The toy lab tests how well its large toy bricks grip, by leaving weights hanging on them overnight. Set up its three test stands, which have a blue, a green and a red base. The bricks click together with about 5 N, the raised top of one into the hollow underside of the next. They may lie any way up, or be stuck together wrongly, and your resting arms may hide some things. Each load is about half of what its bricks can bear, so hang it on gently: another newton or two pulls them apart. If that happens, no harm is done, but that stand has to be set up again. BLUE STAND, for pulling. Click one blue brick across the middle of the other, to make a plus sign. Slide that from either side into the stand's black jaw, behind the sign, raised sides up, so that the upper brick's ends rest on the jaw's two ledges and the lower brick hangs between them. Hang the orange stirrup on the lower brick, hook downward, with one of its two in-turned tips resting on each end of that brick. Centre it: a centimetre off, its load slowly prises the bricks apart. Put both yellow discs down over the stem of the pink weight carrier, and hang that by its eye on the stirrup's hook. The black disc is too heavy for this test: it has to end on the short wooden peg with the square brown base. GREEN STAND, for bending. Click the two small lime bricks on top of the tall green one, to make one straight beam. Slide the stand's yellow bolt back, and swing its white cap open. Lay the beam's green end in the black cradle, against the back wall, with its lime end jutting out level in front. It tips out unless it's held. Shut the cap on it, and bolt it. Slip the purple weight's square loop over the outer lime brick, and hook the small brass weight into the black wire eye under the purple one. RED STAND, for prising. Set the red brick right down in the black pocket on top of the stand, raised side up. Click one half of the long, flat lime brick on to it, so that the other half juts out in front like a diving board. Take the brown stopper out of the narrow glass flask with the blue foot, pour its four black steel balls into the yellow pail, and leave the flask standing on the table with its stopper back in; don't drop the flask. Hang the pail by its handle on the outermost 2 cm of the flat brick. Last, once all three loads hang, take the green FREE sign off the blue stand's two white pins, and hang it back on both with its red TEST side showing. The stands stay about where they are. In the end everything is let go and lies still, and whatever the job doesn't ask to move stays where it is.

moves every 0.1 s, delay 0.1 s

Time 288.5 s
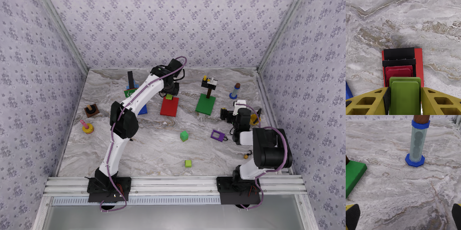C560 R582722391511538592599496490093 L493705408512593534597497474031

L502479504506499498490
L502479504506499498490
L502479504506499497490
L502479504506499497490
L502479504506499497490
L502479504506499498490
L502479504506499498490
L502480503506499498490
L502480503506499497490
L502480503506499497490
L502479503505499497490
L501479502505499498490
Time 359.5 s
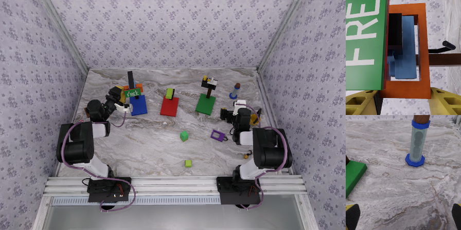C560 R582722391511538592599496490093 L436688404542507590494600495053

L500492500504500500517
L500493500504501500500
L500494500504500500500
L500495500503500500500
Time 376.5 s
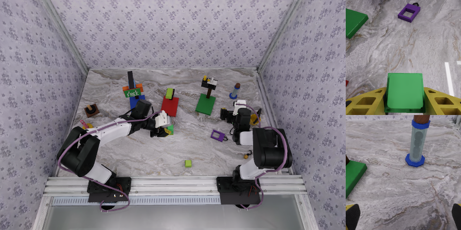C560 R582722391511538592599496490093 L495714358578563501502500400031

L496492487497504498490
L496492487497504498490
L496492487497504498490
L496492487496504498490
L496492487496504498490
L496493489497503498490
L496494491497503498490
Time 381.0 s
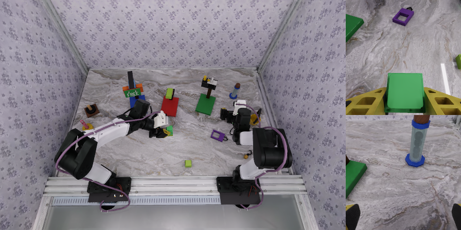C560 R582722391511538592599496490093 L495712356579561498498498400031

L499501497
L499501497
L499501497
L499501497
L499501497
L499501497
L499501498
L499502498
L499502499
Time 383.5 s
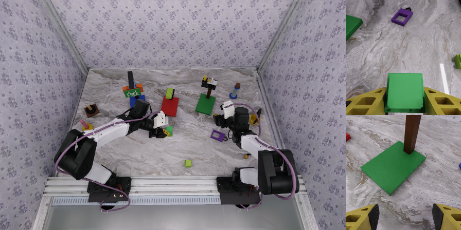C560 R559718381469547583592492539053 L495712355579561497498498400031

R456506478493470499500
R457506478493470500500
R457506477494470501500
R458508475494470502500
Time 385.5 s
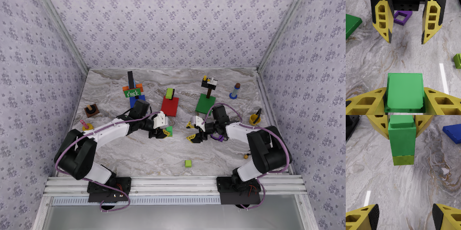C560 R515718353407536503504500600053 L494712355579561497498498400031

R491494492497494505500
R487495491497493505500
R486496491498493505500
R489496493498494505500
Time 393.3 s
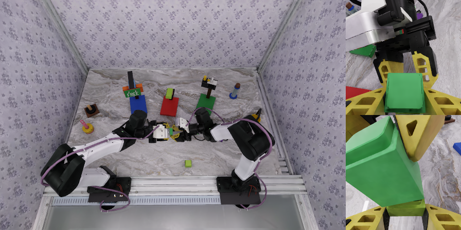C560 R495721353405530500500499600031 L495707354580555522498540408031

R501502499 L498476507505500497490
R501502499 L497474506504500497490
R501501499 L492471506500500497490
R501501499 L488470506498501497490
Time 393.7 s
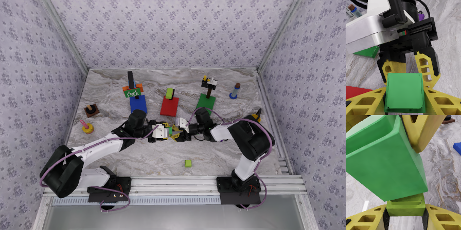C560 R495721353405530500500499600031 L494705354581555522498540408031

R501502499 L481479505491501499490
R501502499 L476490503486502500490
R501501499 L482494499488503500490
R501501499 L483495495488504500490
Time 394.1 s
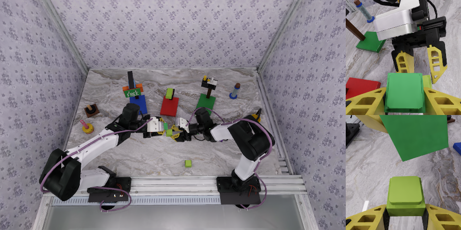C560 R495721353405530500500499600031 L487702358580556520501532405031

R501502499 L485495494488504500490
R501502499 L484493497489503499490
R501501499 L487493497491503499490
L493494496494504499490
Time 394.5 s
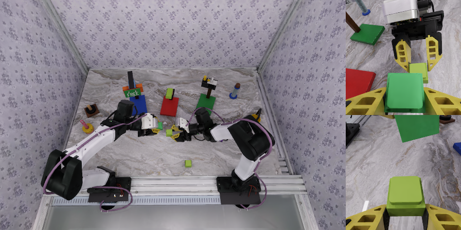C560 R495721353405530500500499600031 L481703357581558513501521402031

L498494496496504499490
R501502499 L500497495497503500490
R501501499 L500498496498502501490
R501501499 L500500496498501502490
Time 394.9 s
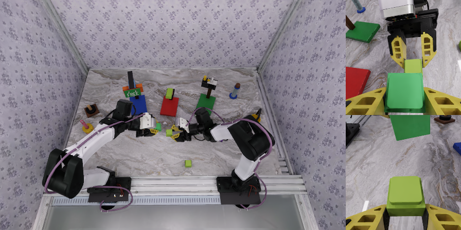C560 R496721353405530500500499600031 L481703356581558509499517402031

R501501499 L500502496498501503490
R501501499 L500505495498500503490
R501501499 L499506496497500504490
L499506496498500504490
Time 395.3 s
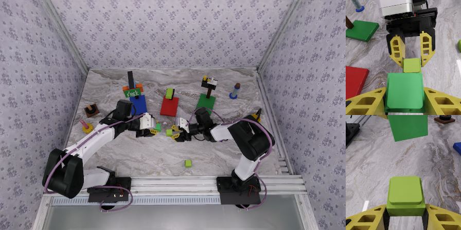C560 R496721353405530500500499600031 L481704356580559509499517401031

L499506496498500503490
L498505496498500503490
L498505497498500503490
L499505496498500503490
L499505496498500503490
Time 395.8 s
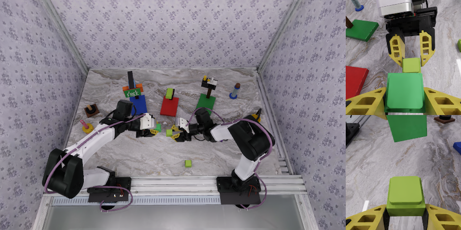C560 R496721353405530500500499600031 L481704356580559509499517401031

L498505496498500503490
L498505497498500503490
L498505497498500503490
L498505497498500503490
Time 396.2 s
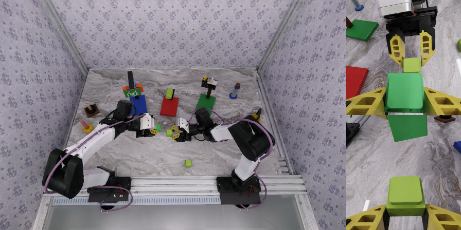C560 R496721353405530500500499600031 L481704356580559509499517401031

L498505497498500503490
L498505497498500503490
L499504497498500502490
L500502498
hold
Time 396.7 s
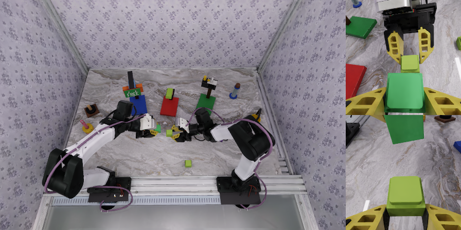C560 R496721353405530500500499600031 L480705355579561508499515401031

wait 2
R506505500498501499490 L501496503501500499490
R511510499497503498490 L502493507503499498490
R521516500497506498490 L503505512500491499490
R530519505498509499490 L503517517498484501490
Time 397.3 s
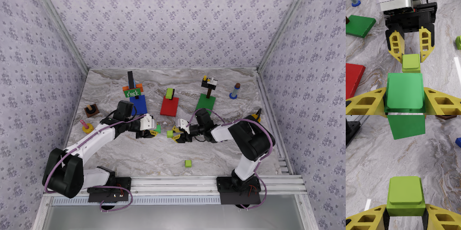C560 R499724351405533501502503600031 L480706355578561509500515401031

R533518509500511500490 L502526520496477502490
R531513511503511502490 L500528523495473501490
R524511509505509502490 L498521527497470498490
R519511508505508502490 L497515530498468496490
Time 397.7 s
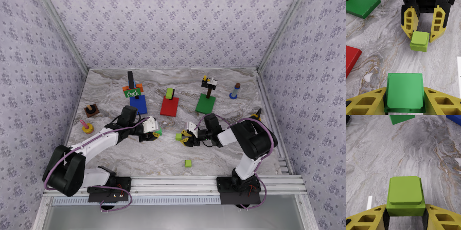C560 R510731351407535511514507599031 L480717356572567518518507402031

R510512507505505502490 L496510529499467493490
R504514507504503502490 L496506529500467491490
R501513507504501502490 L495502526502469489490
R500511508505501502490 L495498525503471488490
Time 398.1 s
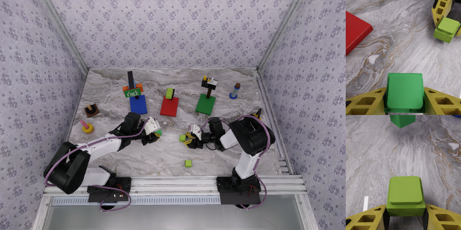C560 R513735351408535514518507598031 L478725359566568531541501409031

R500510507505501502490 L495495523504474488490
R500511506504501502490 L496494522505477488490
R501510503 L498495519506483490490
R502510502 L499497516506488491490
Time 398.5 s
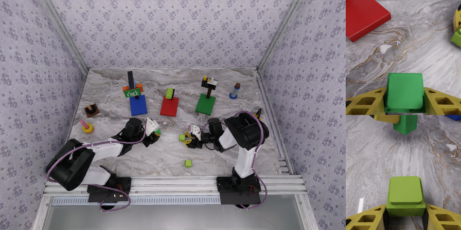C560 R512737353407532516517502598031 L476729361561566543560497420031

R498507503500500500490 L500497515506492492490
R494504504500499500490 L502496513507494493490
R493503505501499500490 L502493512507495494490
R494503506 L502493512507496494490
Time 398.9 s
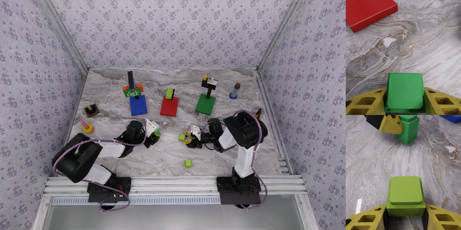C560 R512737353406531516517501598031 L475734361560565546564495423031

R495504505 L502493511507496494490
R496504504 L502494510507497495490
R496504504 L501493508506497495490
R496504504 L500492506505497496490
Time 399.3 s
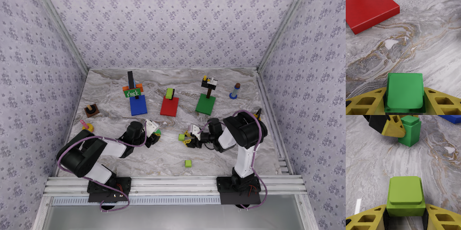C560 R512737353406531516517500598031 L476734363561563548564496424031

R496504504 L498495504503497498490
R496504504 L497498503502497499490
R496504504 L497500501501498500490
R496504504 L497501500
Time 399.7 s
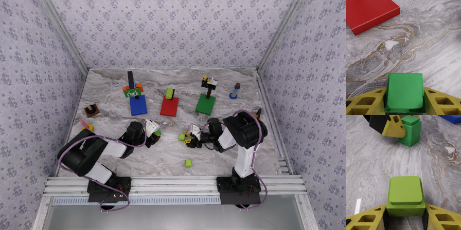C560 R511737354406531516517500599031 L476734363561562549564497423031

R497503503 L497501500
R498503501 L496501500
R500503500 L497501500
R500503500 L497501500
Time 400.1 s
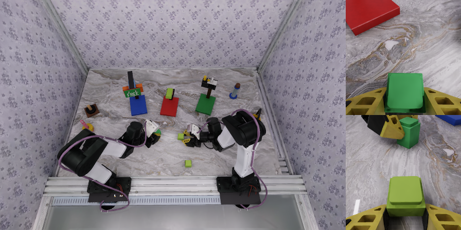C560 R511737355406530516517499599031 L476735363561562549564497423031

R500503500 L496501500
R500503500 L496501500
R500503500 L496501500
R500503499 L496501500
R500503499 L496501500
R501503499 L497501501
R501503499 L498501501
R501503499 L498501501
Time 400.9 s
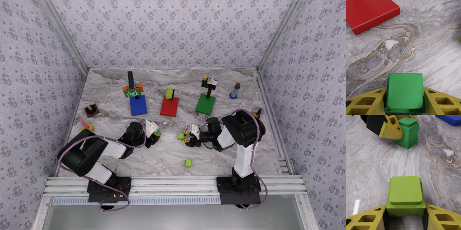C560 R510737355406530516517499599031 L475735363561562549564497424031

R501503499 L498501501
R501503499 L498501501
R501503499 L499501501
R501503499 L498501501
R501503499 L498501501
R501503499 L498501501
R501503499 L499501501
R501503499
R501503499
R501503499 L499501501
R501503499
R501503499
R501503499
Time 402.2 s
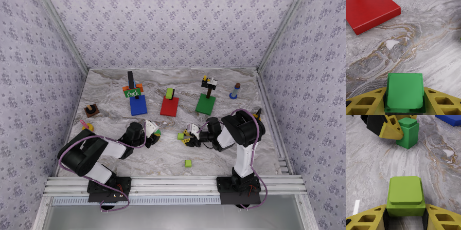C560 R510737355406530516516499599031 L475735363561562550565497424031

R501503499
R501503499
R501503499
R501503498498500499524 L499501500499500501524
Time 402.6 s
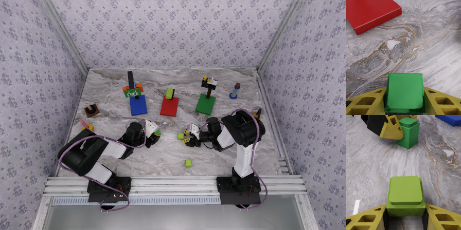C560 R510737355406530516516499599031 L475735363561562550565497424031

R501503497498500499524 L499501500499500501524
R502505497497500498516 L500500500499500500515
R502506497496500498500 L501498500
R502506497496500498500 L499498496499502498500
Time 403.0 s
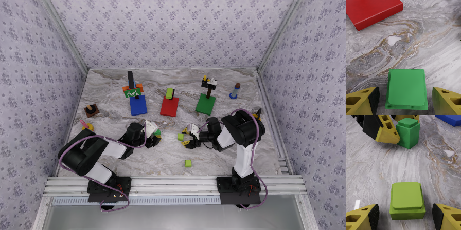C560 R510737355406530516516499599053 L474736363559563550566497425053

R502506497497500498500 L497498493499502497500
R502504498 L492491489499502497500
R501502499499500499500 L490481487501502496500
R501502499 L488475486501503496500
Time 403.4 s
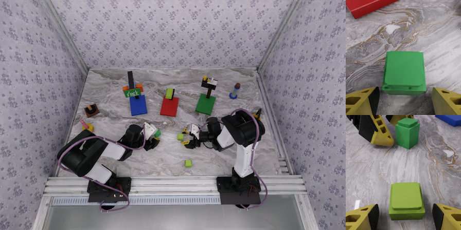C560 R510737355406530516516499599054 L472737359558565549567496425053

R502503498 L489474485501503496500
R506506492495500499500 L490479484500504498500
R510509486492499499500 L489484482499504499500
R514503485492499499500 L492484493501502500500
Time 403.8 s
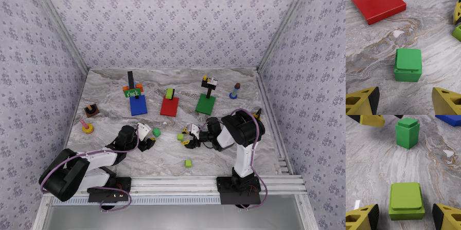C560 R510737355406530516516499599054 L467729356560562551568495427053

R517498484492499499500 L495482504503500501500
R520493484495498499500 L495482505502499501500
R520488485498497499500 L492475505503497501500
R516479490501496501500 L488465508503493499500
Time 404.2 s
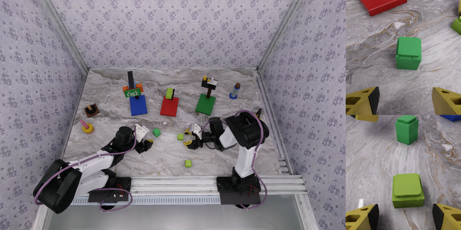C560 R514736354407532516518503598054 L464730353557565550569494428053

R513470497504496503500 L486461509502489498500
R510468497504495504500 L481464506499487499500
R508468496503495504500 L477467502497485500500
R504466496503495504500 L473468498496484500500
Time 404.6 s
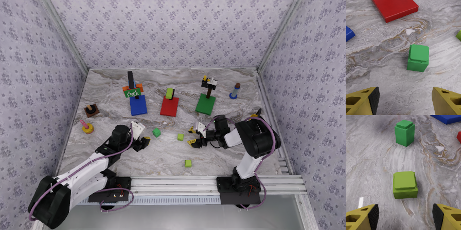C560 R519730354407533517518502598054 L459722354551566556577494436053

R502464496503495504500 L471467496496483500500
R498466497501497502500 L468467495496482501500
R496468498499498499500 L466467494496482501500
R494473499497499496500 L465467495497482501500
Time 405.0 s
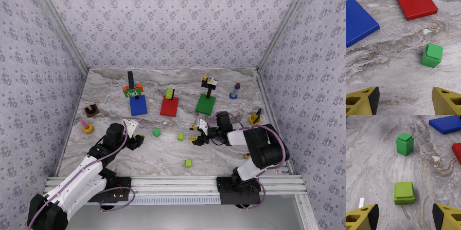C560 R519724354407533516518502598054 L451716352541569560585493448053

R494478501496500494500 L465467495497483501500
R493485502495501491500 L466469497496484502500
R494489502494502489500 L467470499496484502500
R497496500494502491500 L467468503497485502500
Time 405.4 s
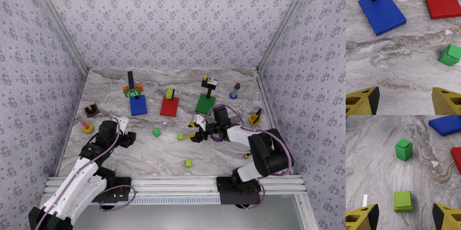C560 R516719356410541514518506598054 L440708351526574562594494468053

R501502498495501494500 L467466506497486503500
R500503498494502490500 L466465510497486502500
R496500501494501486500 L465463512497486501500
R494496503496501488500 L476470508499491501500
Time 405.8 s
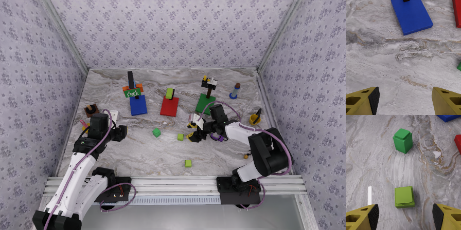C560 R516721356414550513520510597054 L430702353514578561599494484053

R497498502496501486500 L479470507500493501500
R501503498494502484500 L480471506500495502500
R500502497495501484500 L477469507500494502500
R501500497495501482500 L486472505502497501500
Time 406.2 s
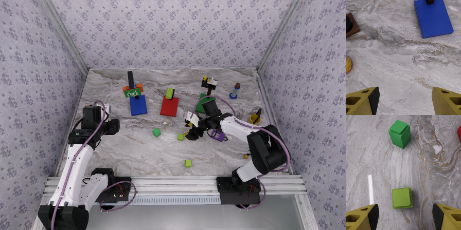C560 R513721357424564510522511597054 L420696356504581559600495499053

R503500495495500480500 L495480501
R504499494496500480500 L500485499503503501500
R507499493496500480500 L500483499504503501500
R509498491497500480500 L500482500505502501500
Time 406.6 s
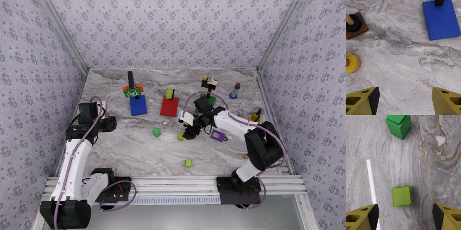C560 R512721357437578507523510597054 L419696357503583556600496501053

R510497491497499480500 L501482500505502500500
R510497490498499481500 L501482501505502500500
R511498490498499482500 L501482501505502500500
R510497492499499488500 L501482501505502500500
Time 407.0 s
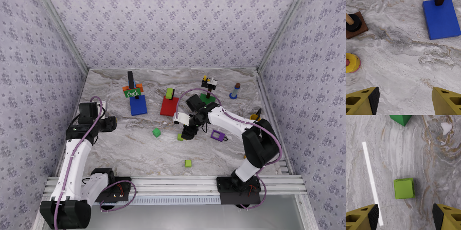C560 R513721356451587505522507597054 L419696356503583556600496501053

R509494495500500493500 L501482501505502500500
R507495496500500495500 L501482501505502500500
R503497497501499496500 L500483501505502500500
R501496497501499497500 L500487500504502500500
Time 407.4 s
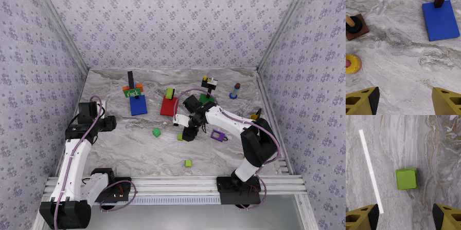C560 R515722354459591504522505597054 L419693357503582558600496500053

R498498499502499499500 L500493499503502500500
R497499501503499501500 L502496499
R495500502504499502500 L502496499
R495500502503499502500 L503497499
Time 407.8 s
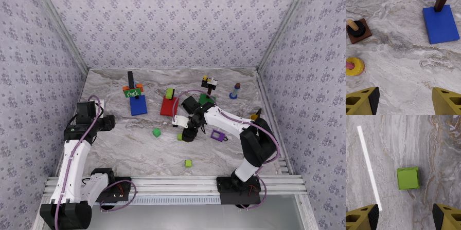C560 R515722354461592504521504598054 L418692357502581559600497500053

R496500502503499502500 L503497500
R498500501 L503497500
R498499501 L502497500
R498499501 L503497500
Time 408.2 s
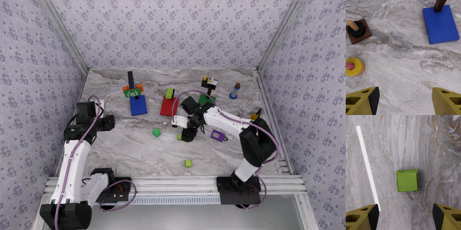C560 R514722354461592505520503598054 L418692357502581559600497500053

L503497499
L503497500
L503497500
L503497500
L503497500
R499498500 L503497500
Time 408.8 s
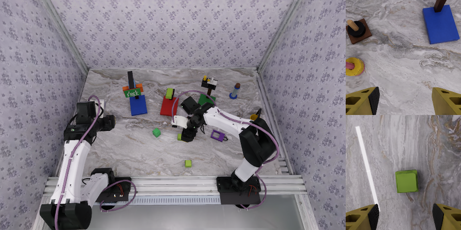C560 R514723354461592506520503598054 L418692357502581559600497500053

R499497500 L502497500
R499497500 L502498500
R499496500
R500496500
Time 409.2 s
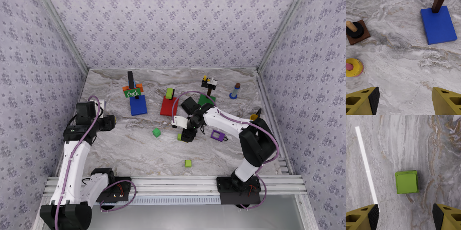C560 R514723354460592506520502598054 L419692357504580559600496499053

R500496500
R500496500
R500496500
R500496500
R500496500
R500496500
R500497500
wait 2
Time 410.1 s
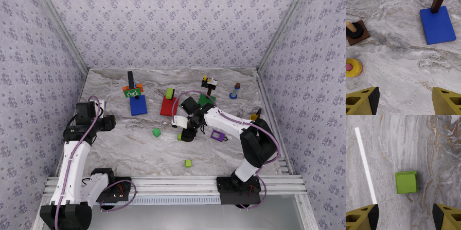C560 R514723354460591507520502598054 L419692357504580560600496498053

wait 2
R498509500501500499500
R495519501502499499500
R493524502503498498500
R492526504503498498500
